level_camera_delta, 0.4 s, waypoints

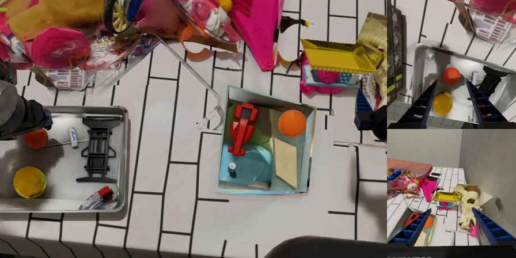R 344 770 281, -2 59 80, 100 -1 3, 101. L -339 939 259, -2 100 7, 96 0 29, 65. Camera 1005, 0 96 27, 100 0 0

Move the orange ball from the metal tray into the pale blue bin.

L500529500500500500501
